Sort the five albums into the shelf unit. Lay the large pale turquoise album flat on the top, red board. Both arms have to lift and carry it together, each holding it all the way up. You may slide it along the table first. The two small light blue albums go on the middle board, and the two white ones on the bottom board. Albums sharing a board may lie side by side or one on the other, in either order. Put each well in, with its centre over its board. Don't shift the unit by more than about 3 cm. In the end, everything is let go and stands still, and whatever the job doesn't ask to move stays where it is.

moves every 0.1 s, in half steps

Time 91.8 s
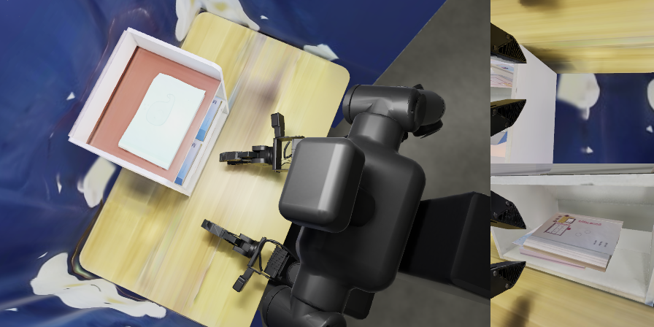C580 R480800304413550503550587498042e613745325 L465799255412517545484402507048e559742167

R514498502
R514498502
R511500504
R508502503
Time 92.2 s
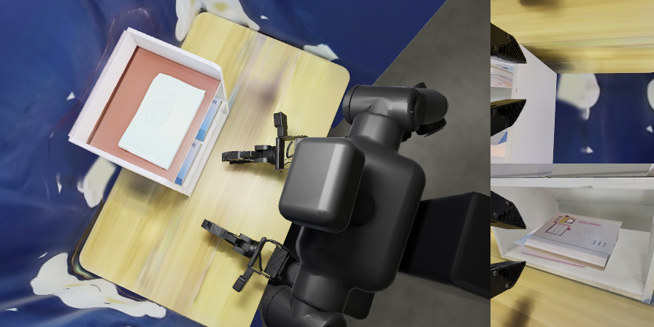C580 R481799305413550503550587499042e615744326 L465799255412517545484402507048e559742167

R505504502
R503504501
hold
hold
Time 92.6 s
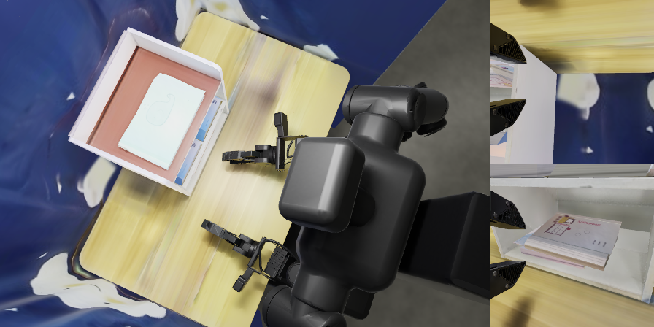C580 R482799305413550503549587499042e615744326 L465799255412517545484402507048e559742167

hold
hold
hold
hold
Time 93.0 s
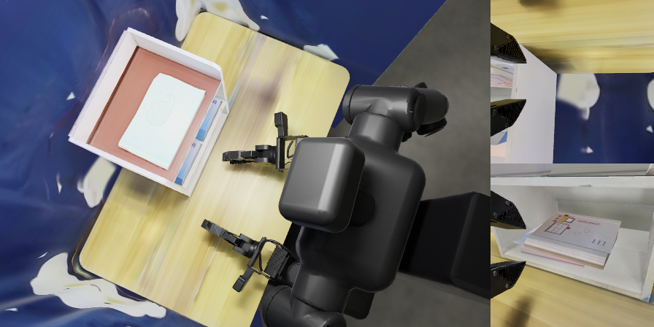C580 R482799305413550503550587499042e615744326 L465799255412517545484402507048e559742167

hold
hold
hold
hold
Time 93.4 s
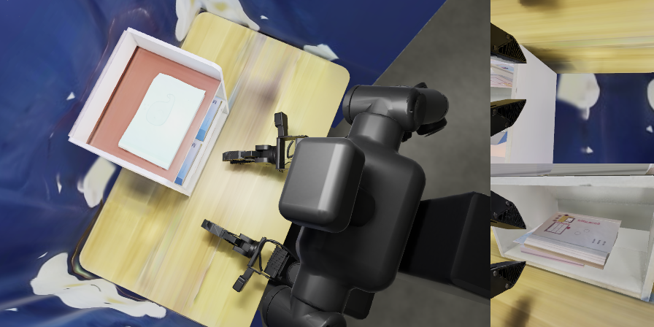C580 R482799305413550503550587499042e615744326 L465799255412517545484402507048e559742167

done
